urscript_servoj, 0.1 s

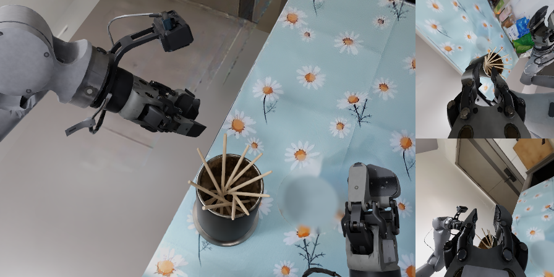R joints -82 -86 84 -130 -30 6 27, 473 -105 292, 85 44 29, 50 -49 -71, 37. L joints 33 -45 -65 -103 -4 9 -78, 465 128 237, 29 -73 -63, -58 -65 49, 21. Camera 229 -10 757, 39 19 -90, 43 -90 0
servoj([-1.4349, -1.4990, 1.4597, -2.2647, -0.5253, 0.1091, 0.4645]) # right
rq_move(177) # right
servoj([0.5818, -0.7940, -1.1323, -1.7921, -0.0766, 0.1512, -1.3672]) # left
rq_move(211) # left

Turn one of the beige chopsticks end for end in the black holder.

servoj([-1.4284, -1.5556, 1.4264, -2.2531, -0.5151, 0.1020, 0.4217]) # right
rq_move(178) # right
servoj([0.4911, -0.7663, -1.0323, -1.7668, -0.1366, 0.1636, -1.3151]) # left
rq_move(212) # left
